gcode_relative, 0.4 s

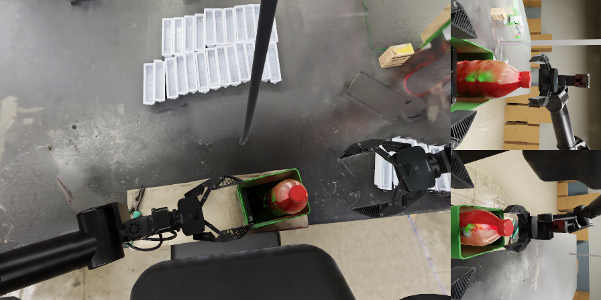R 230 -231 257, -16 91 -37, 99 17 0, 98. L 207 -56 190, 21 -98 -3, -98 -21 0, 92. Camera 162 3 855, 24 -1 -97, -2 -100 0

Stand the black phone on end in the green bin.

T1 G91 G1 X0.0 Y0.0 Z0.0 A0.0 B0.0 C0.0 S97.4
T2 G91 G1 X0.1 Y36.9 Z27.8 A-0.1 B0.1 C-0.1 S91.3
